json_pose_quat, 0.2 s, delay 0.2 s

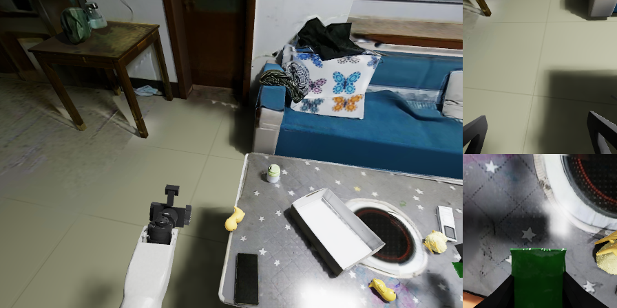R 389 -648 119, 1 16 -99, 99 -13 -1, 36. L 596 275 116, 77 7 -64, -3 -99 -15, 89. Base. Camera 158 61 856, 69 1 -72, 1 -100 0
{"right": {"position": [0.389, -0.648, 0.119], "rotation": [0.058, -0.750, -0.657, -0.056], "gripper": 0.036}, "left": {"position": [0.596, 0.275, 0.116], "rotation": [0.060, -0.903, 0.045, -0.423], "gripper": 0.089}, "base": [0.000, 0.000, 0.000]}

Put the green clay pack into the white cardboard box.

{"right": {"position": [0.409, -0.593, 0.118], "rotation": [0.054, -0.708, -0.703, -0.040], "gripper": 0.000}, "left": {"gripper": 0.090}}
